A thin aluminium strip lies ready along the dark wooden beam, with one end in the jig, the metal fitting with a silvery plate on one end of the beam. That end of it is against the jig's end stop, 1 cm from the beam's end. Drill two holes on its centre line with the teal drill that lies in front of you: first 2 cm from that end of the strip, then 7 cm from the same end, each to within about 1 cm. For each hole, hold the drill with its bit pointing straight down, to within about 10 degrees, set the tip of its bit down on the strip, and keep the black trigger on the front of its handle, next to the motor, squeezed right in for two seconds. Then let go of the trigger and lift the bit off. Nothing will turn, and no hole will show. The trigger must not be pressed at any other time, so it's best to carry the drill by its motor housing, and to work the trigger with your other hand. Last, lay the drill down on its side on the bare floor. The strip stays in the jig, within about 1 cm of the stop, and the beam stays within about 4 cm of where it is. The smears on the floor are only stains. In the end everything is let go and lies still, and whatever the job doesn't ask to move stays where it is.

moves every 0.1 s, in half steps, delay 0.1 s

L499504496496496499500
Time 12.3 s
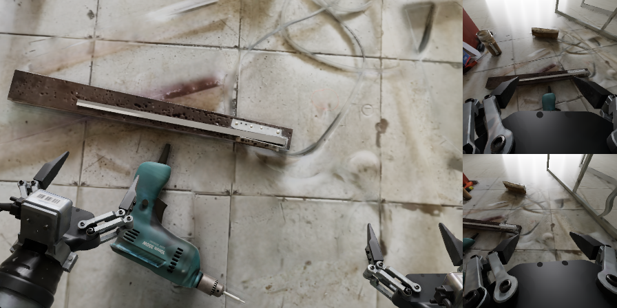C584 R566626242500559581600497502102e568548097 L459623263525557579595499470101e411549123

L501506494494494497500
L505510489487488494500e500502502
L506514483481484492500e503506504
L511516478476480489500
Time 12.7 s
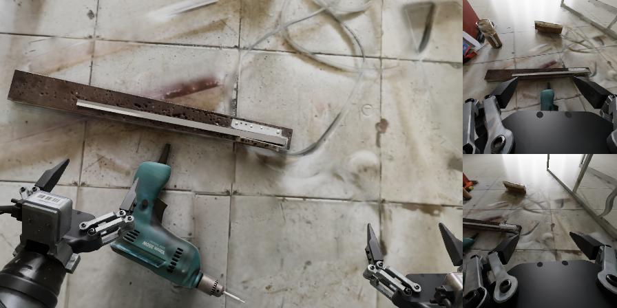C584 R566626242500559581600497502102e568548097 L459626261521562575597494477101e413550123

L511520476472474486500
L510526470467468482500e543526502
L510526470463466483500e546532510
L512530468461468483500
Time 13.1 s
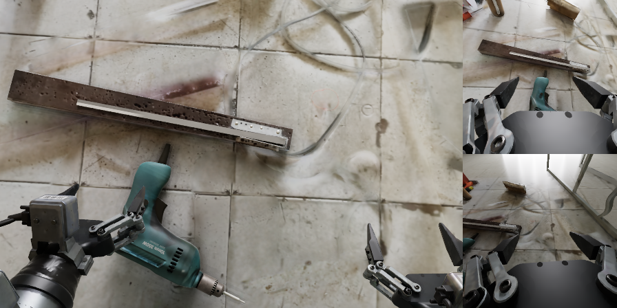C584 R566626242500559581600497502102e568548097 L460632254514577562598481501101e421554123

L514526472463464481500
L504528471461462483500e490540546
L506530471461466483500e479542553
L508532471462468485500
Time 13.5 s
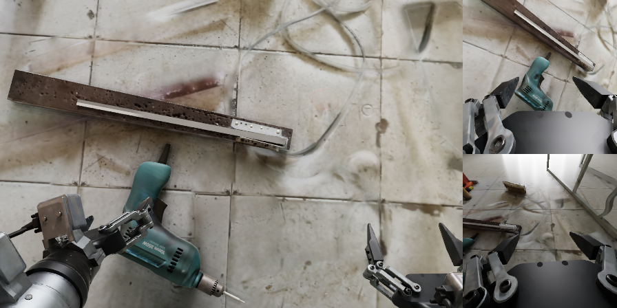C584 R566626242500559581600497502102e568548097 L462639246512591540590473534101e428562128

L506534469462466485500
L506534469461464483500e548540540
L502536469461464483500e532536544
L500536470460464485500
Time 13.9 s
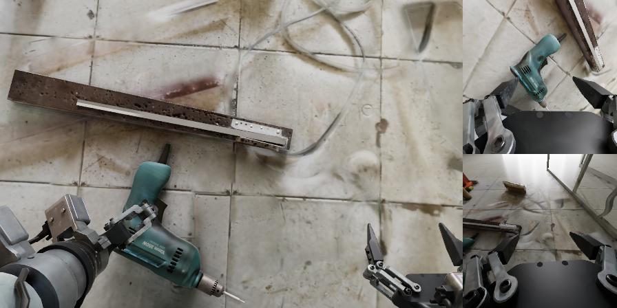C584 R566626242500559581600497502102e568548097 L464646237518597515575477562101e435570136

L502536467459462483500
L503534473464466485500e430516550
L498534472466470488500e364502554
L490530473473480494500
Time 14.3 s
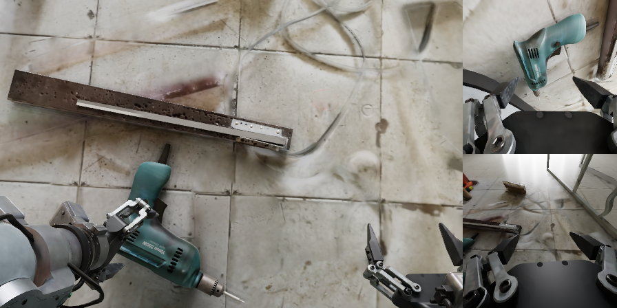C584 R566626242500559581600497502102e568548097 L466653230529596494553489584101e433575145

L503524475477484491500
L502516486483486494500e449494525
L493512493490492499500e453492522
L501506494496498499500
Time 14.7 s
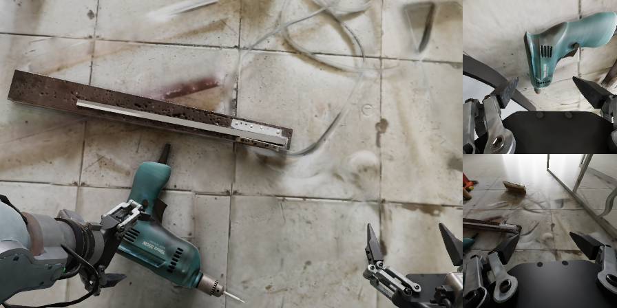C584 R566626242500559581600497502102e568548097 L466657226535592484543499590101e419574151

L502504498
hold
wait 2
L504510497
L507520495
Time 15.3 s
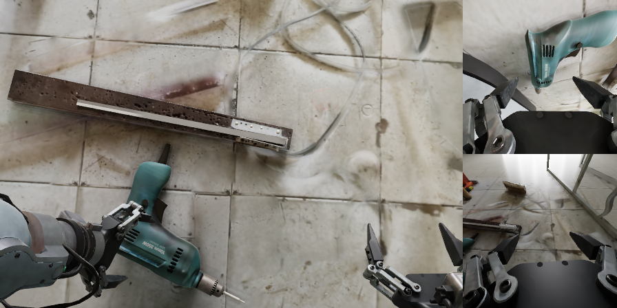C584 R566626242500559581600497502102e568548097 L466657226535592484542500591101e416574152

L515542490e468494516
L522558487e461492523
L517566480
L522562481
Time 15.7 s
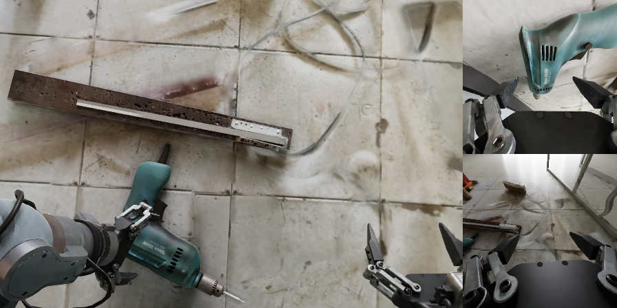C584 R566626242500559581600497502102e568548097 L469666225535592484542499591101e412573155

L518550485e490502519
L515538488e483500522
L503526492
L505516493
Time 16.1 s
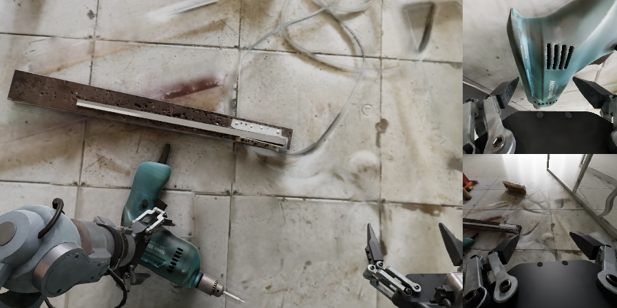C584 R566626242500559581600497502102e568548097 L473675222535592484542500591101e411574158

L502508500
Le493500507
L502500500500500500460e493498507
L500500500500500500460
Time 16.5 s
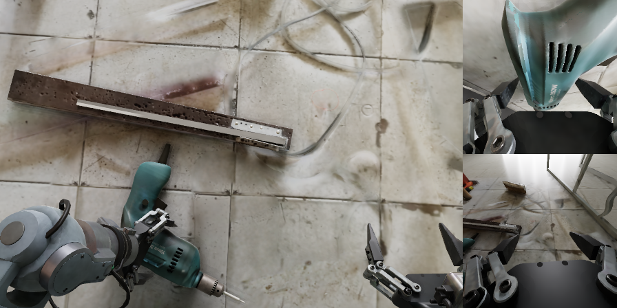C584 R566626242500559581600497502102e568548097 L473677222535592483542500591097e411574158

L502500500500500500460
L500500498498500500460
L500500498500500500460
L500500500500500500460
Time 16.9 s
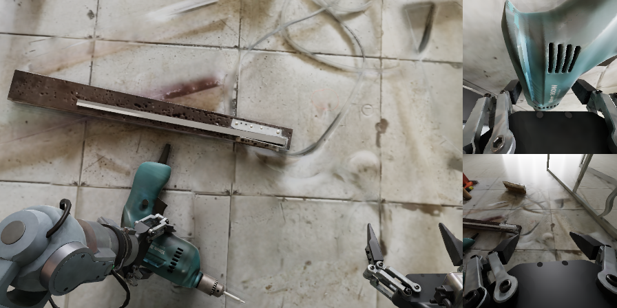C584 R566626242500559581600497502102e568548097 L473677222535592483543500591081e411574159

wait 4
L500492500
L500484500
L502466502504504499490
L507450509508504497490e470484500
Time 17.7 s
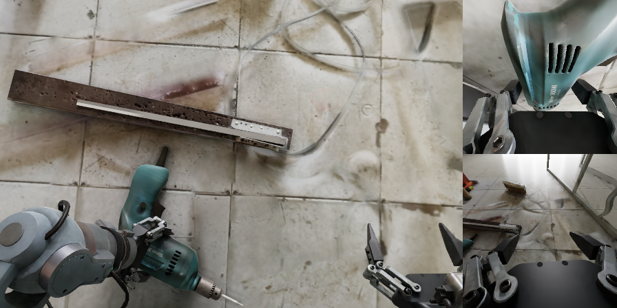C584 R566626242500559581600497502102e568548097 L472676220534592482543502590081e410573158

Re514498502 L517434522513510494490e462482503
Re516498502 L523428523518516496490
L538420529523522493490
L545416534529526492490
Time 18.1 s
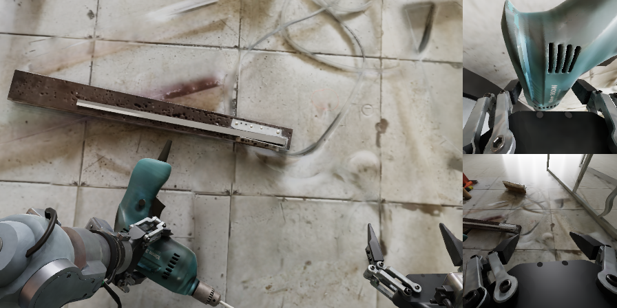C584 R566626242500559581600497502102e570547098 L473665223534593487550494587081e404570158

L552420545537532491490e464484519
L561422548541538490490e465486527
L565426550543542490490
L570426555543542490490
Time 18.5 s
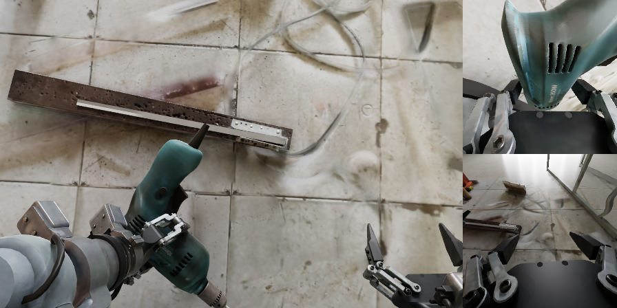C584 R566626242500559581600497502102e570547098 L481652231535594502568473568081e398567161

R498498500499500504500 L570426557545540490490
R498496500499498508500 L572424557545542488490
R496490503498496516500 L572422553545542488490
R496488501495496525500 L570424555545542490490
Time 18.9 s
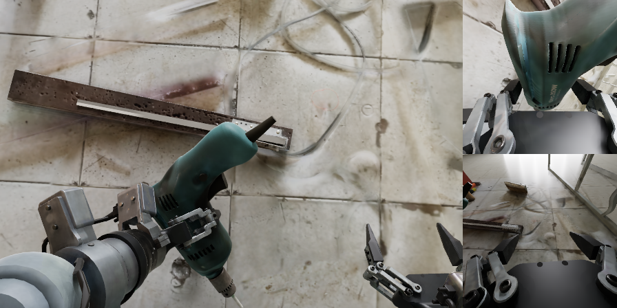C584 R565626242496560580600502503102e571547098 L492641241542589518582454535081e394565167

R494484503492494531500 L572422555545542490490
R494480503493492537500 L572422553545542488490
R493474507492492543500 L569426551545542488490
R496478503490492548500 L565434550545540490490e474482578
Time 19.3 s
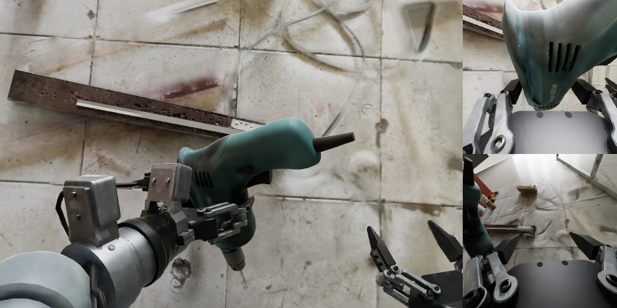C584 R562623242476560576596529507102e577547100 L504629252553579530584446493081e390564176

R497476504491490552500e569500531 L561444546543540490490e471478585
R498482502489490552500e584494539 L554456545543542492490
R496484503489490550500 L550466542543542492490
R492484501489490550500 L548474540543540490490
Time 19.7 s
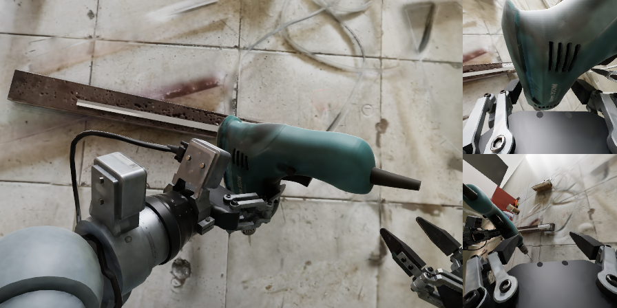C584 R558618243449550569576564510102e590547106 L515621260566567534573451453081e386561190

R494482503489490552500e574496553 L543482539543540490490
R494482503487490552500e581490560 L542486539545540490490
R492488499487490552500 L542488539543540490490
R488484502487490554500 L542490539543538490490
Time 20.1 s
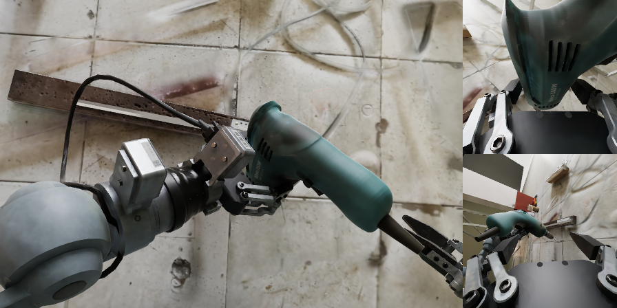C584 R555612243427531561546588509102e603547116 L523621265579554530552468421081e386559200

R492486503488492548500e546506560 L540486539541534490490
R495486505489492542500e559492567 L537484535537532491490
R492496497490492532500 L532482530529526492490
R492498499492494527500 L528480529525522493490
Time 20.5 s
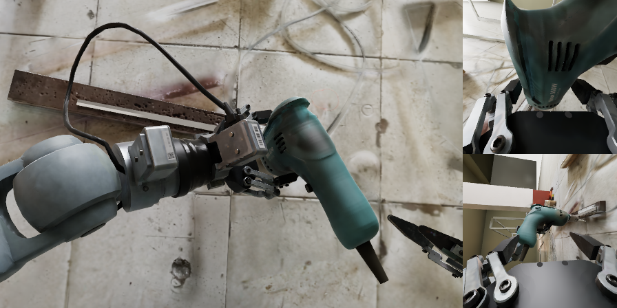C584 R552608244417509555514599505102e611549128 L529622270587544522529489405081e389559209

R496496501495496521500e528494541 L525478523519516493490
R500498500496498513500 L521476519513510492490
R500500498499498506500 L516474512507506493490
Re507496509 L513474508503502494490
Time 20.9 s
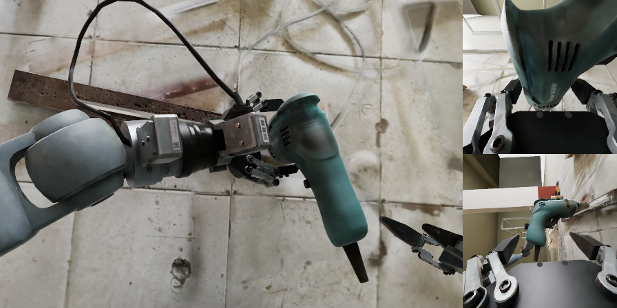C584 R551607244415500552501600502102e615548134 L531623273589541517520498402081e392560213

Re507494507 L515472508503500494490
L515472506503500494490
L513472506503500494490
L511476505
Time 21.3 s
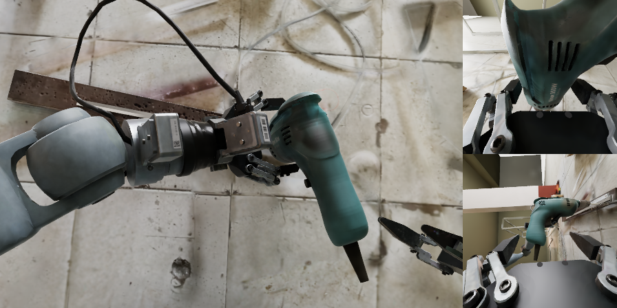C584 R551607243415500552501600502102e616548135 L531623273590541517519499402081e392560213

L507482505
L505490505
L503494504
hold
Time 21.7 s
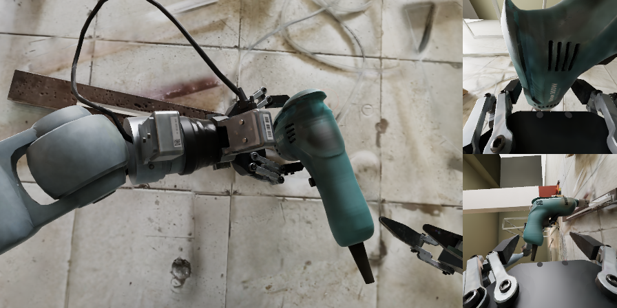C584 R551607244415499552500600502102e616548135 L532620273590539517519499402081e392560214

hold
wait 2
R493500507 L500506500
R487500512 L500510502
R472500520e511500521 L500518502
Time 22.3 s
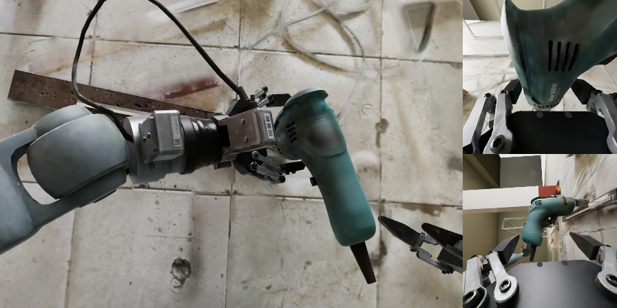C584 R551607244415499552500600502102e616548136 L533620274591538518519500402081e392560214

R461500523e514500528 L498522502
R449500525 L498522500
R445498527 L500522498
R447494529e501512526 L499520496
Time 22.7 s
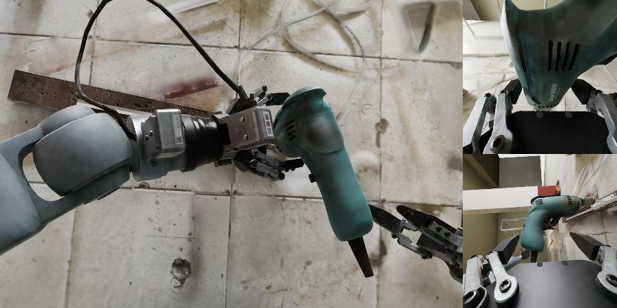C584 R544608249415500553501600501102e617550140 L533622275591538518520500402081e394561214

R449494527e508506531 L499518496
R454496520 L499514496
R460496517 L499514496
R470496514e509500525 L499514494
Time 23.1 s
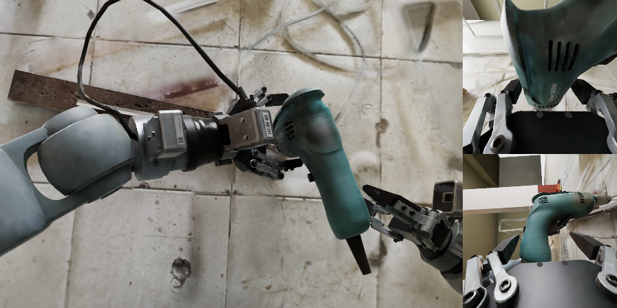C584 R535608254415500552501600501102e616552145 L533624275591538518520500402081e394562214

R477496511e516490528 L499514494
R482498504 L497514494
R486498502 L499512494
R492496501 L499512494
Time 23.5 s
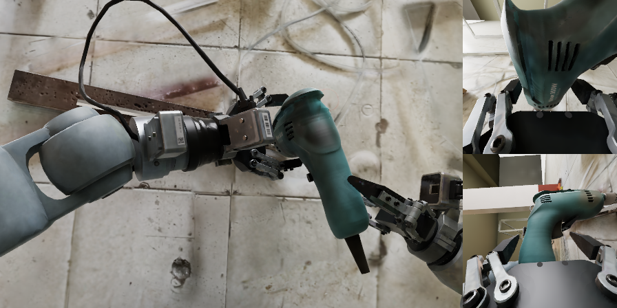C584 R531608256415499552500600502102e618552149 L533625275591538518520500402081e395562214

R494496501e517486518 L499512494
R496496501e517486518 L497510494
R496498497 L499510494
R494498499 L499508494
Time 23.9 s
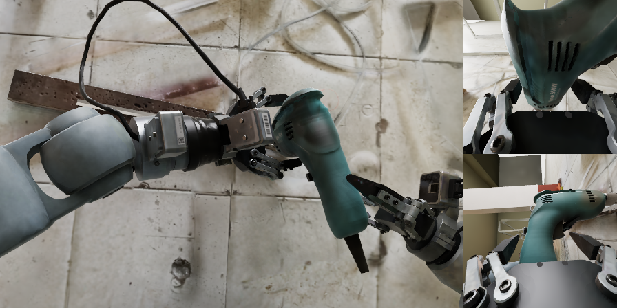C584 R531608257415499552500600502102e620551151 L533625275591538518520500402081e395562214

L499508496
L497506496
L497506496
L497506496
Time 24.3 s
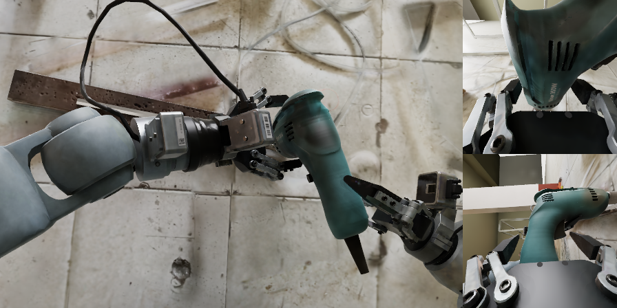C584 R530608256415499552500600502102e619551151 L533625275591538518519500402081e395562214

L497506496
L498506498
L498504498
L498504498
L498504498
L498504498
L498504498
L498504498
L500504498
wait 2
R500500500500500500460
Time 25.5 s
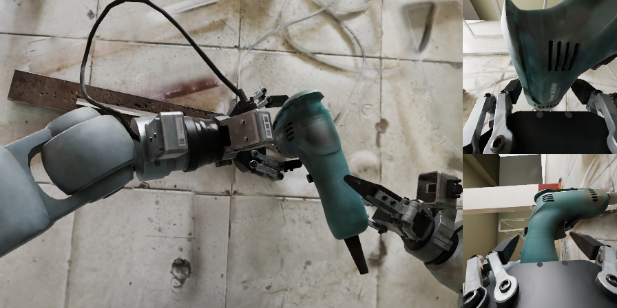C584 R530608257415499552500600502102e619551151 L533625275591538518519500402081e395562214

R500500500500500500460
R500500500500500500460
R498500500500500500460
R498500500500500500460
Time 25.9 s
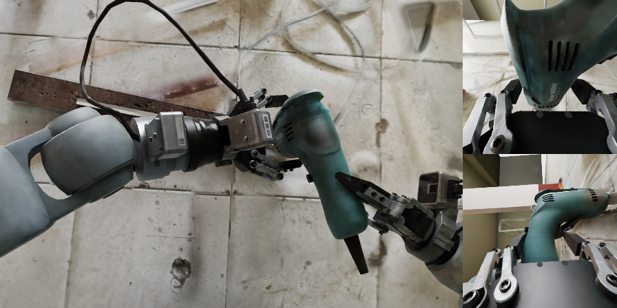C584 R531607256415499552500600502075e620551151 L533625275591538518519500402081e395562214

R500500500500500500460
R500500500500500500460
hold
hold
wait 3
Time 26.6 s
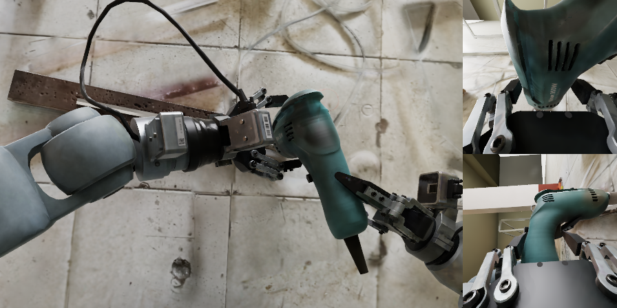C584 R531608256415499552500600502075e620551151 L533625275591538518519500402081e395562214

hold
hold
hold
hold
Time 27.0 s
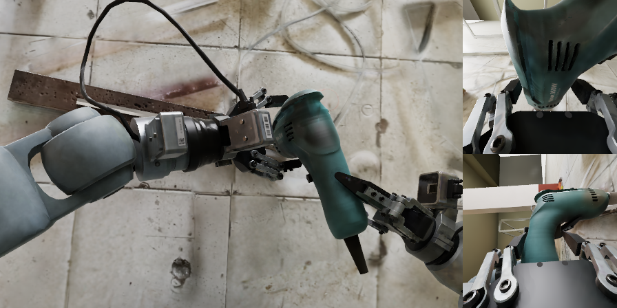C584 R531608256415499552500600502075e620551151 L533625275591538518519500402081e395562214

hold
hold
hold
hold
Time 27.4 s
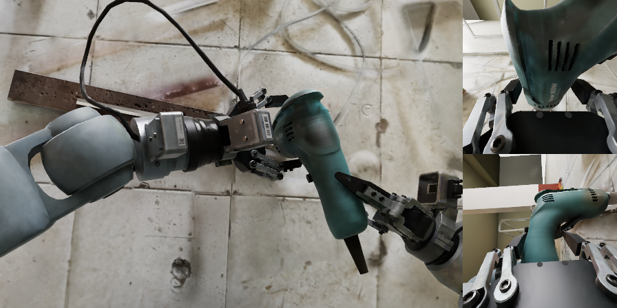C584 R531608256415499552500600502075e620551151 L533625275591538518519500402081e395562214

hold
hold
hold
hold
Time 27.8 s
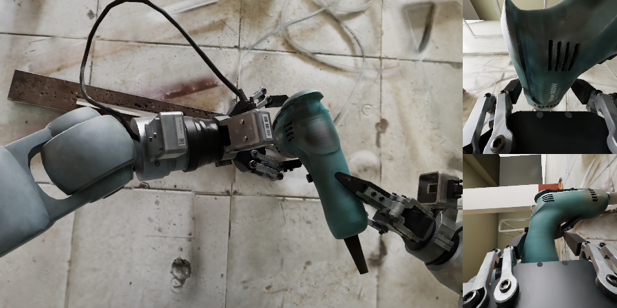C584 R531608256415499552500600502075e620551151 L533625275591538518519500402081e395562214

hold
hold
hold
hold
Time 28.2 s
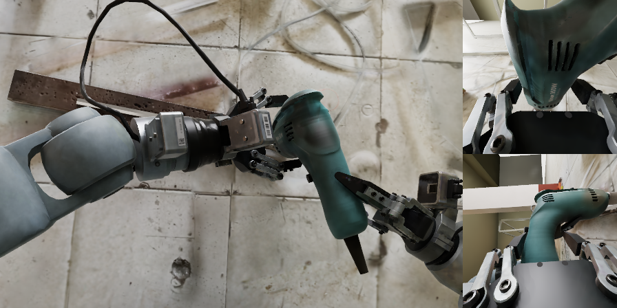C584 R531608256415499552500600502075e620551151 L533625275591538518519500402081e395562214

hold
hold
hold
R500500500500500500528
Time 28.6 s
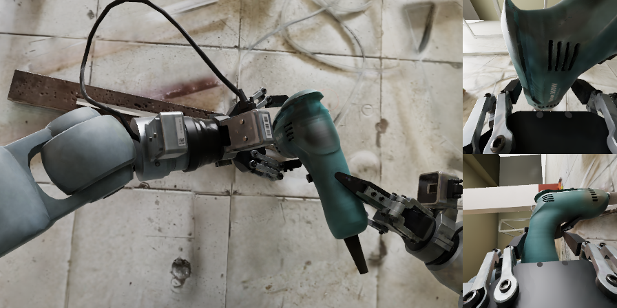C584 R531608256415499552500600502075e620551151 L533625275591538518519500402081e395562214

R500500500500500500528
R500500500500500500525
R500500500500500500509
R502500500
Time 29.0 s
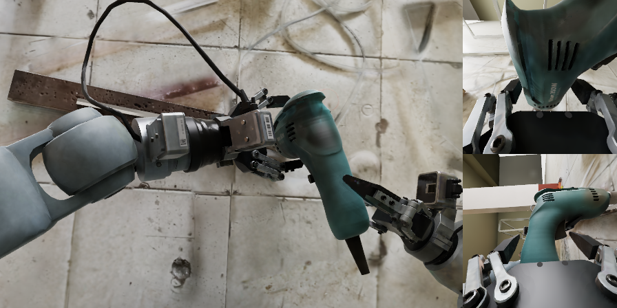C584 R530608256415499552500600502101e619551151 L533625275591538518519500402081e395563214

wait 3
L498498500
L498496500
L498494500
Re512488515 L500492500
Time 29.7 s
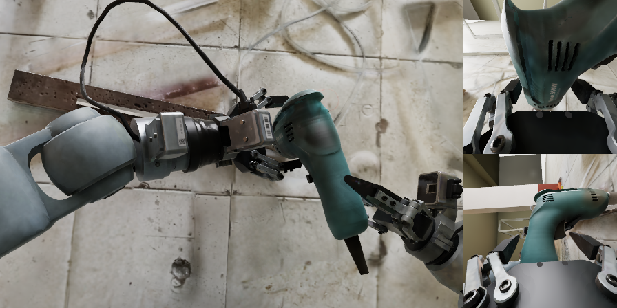C584 R530608256415499552500600502101e620550151 L533625275591538518519500402081e395562214

Re515486518 L502488502
L502486502
L503482504
L505478505
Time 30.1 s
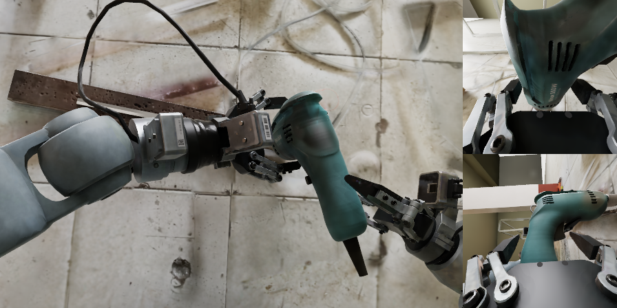C584 R531608257415499552500600502101e621549153 L532625274590539517519499402081e394562214

L507478505
Re510490513 L507480507
Re508492511 L507480509
L507480509
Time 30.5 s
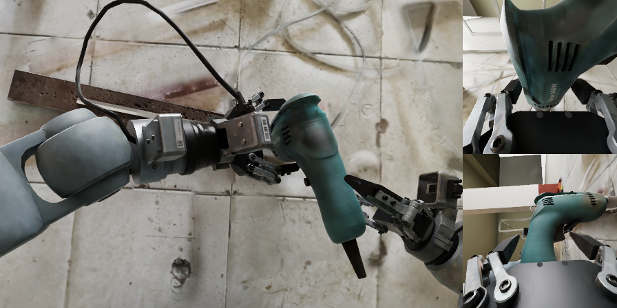C584 R530608257415499552500600502101e622549154 L532625273590540517519499402081e394561214

L507480509
L507480509
L507480509
L507482509
L507482507
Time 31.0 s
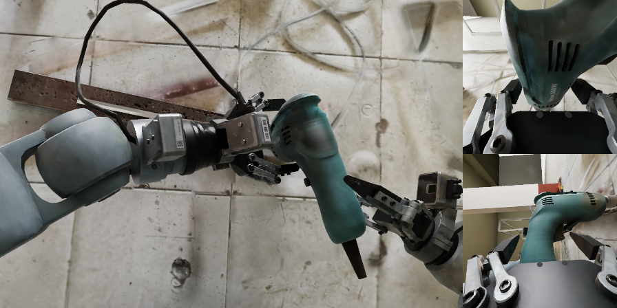C584 R530608256415499552500600502101e622548154 L532625273590540517519499402081e394561214

L505486507
L505488507
L503494506
hold
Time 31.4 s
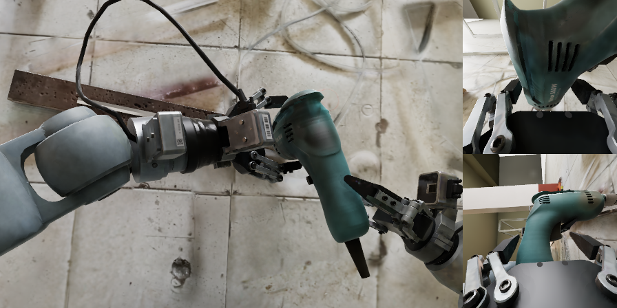C584 R530608256415499552500600502101e622548154 L533623274590539517519499402081e394561214

hold
hold
R498492500 L498496500
R496484501 L496492501
R486482502 L486488502
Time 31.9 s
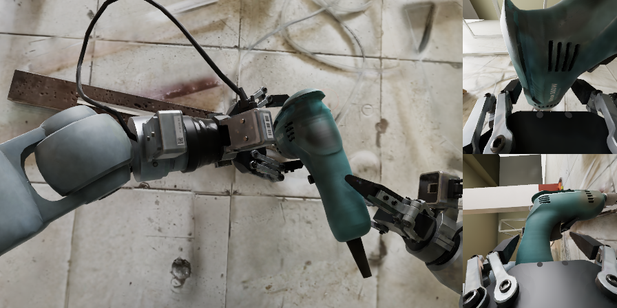C584 R530607257415499552500600502101e622548154 L533623274591538517519499402081e393561214

R480484503 L478488503
R470488502 L468492504
R464492503e499504510 L464496501
R460498503e496510513 L462504501
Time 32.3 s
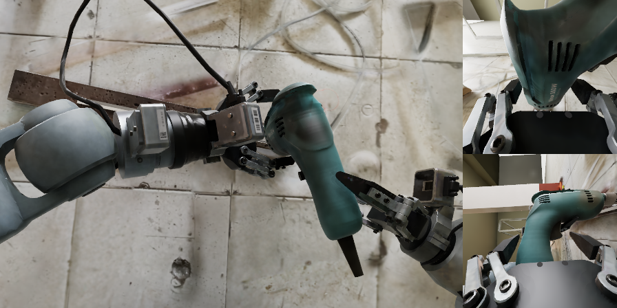C584 R526604257415500552501600502101e622548154 L528620275591538518519500402081e390559213

R460506501 L462510501
R468512502 L468518502
R474516501 L470526504
R488518502 L480526501
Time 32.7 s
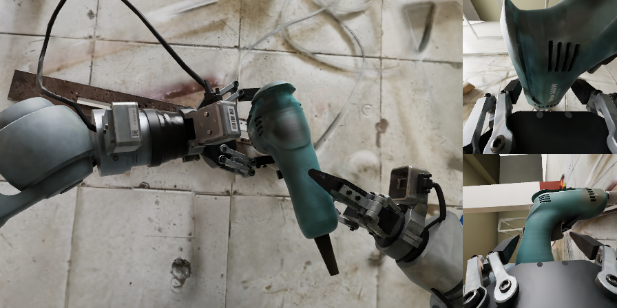C584 R519605258415499552500600502101e621550156 L523621276591538517519500402081e388556212

R496518501 L488524500
R500512500 L492520499
R500508500 L496518497
R500506500 L495516495
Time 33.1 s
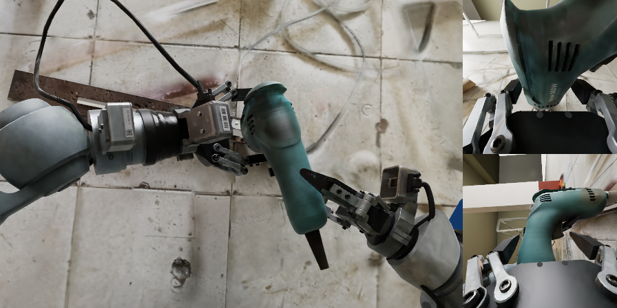C584 R518607258415499552500600502101e620552156 L521623277591538518519500402081e388557212

R500504500 L497516494
Re505494509 L497516492
Re506494511 L497514492
L495512495
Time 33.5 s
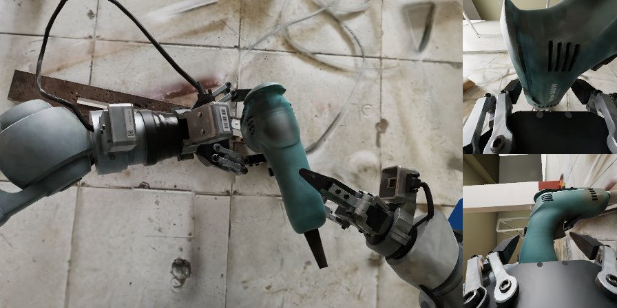C584 R518607258415499552500600502101e620552157 L521625277591538518519500402081e388557212

L495512495
L497512494
L497510494
L497508494
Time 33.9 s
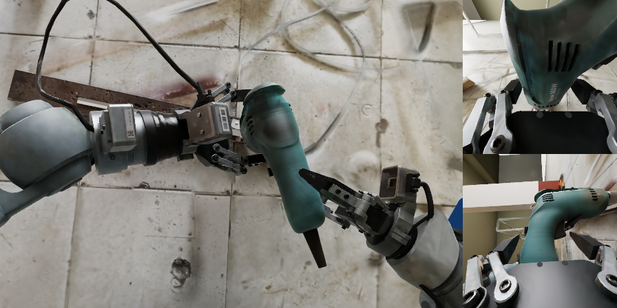C584 R518607258415499552500600502101e620552158 L521625277591538518519500402081e388557212

L497508496
L497506496
L497506496
L497506496
L497506496
L497506496
L498504498
L498504498
L498504498
L498504498
L498504498
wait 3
R500500500500500500460
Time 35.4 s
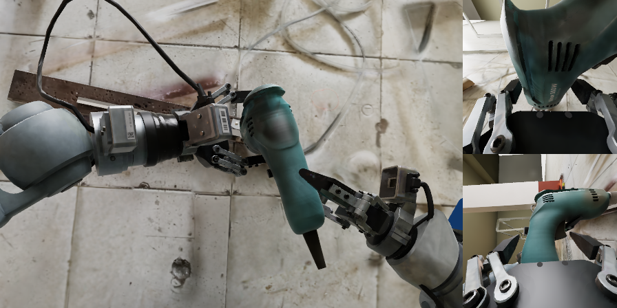C584 R518607258415499552500600502101e620552158 L521625276591538518519500402081e388557212

R500500500500500500460
R500500500500500500460
R498498500500500500460
R498500500500500500460
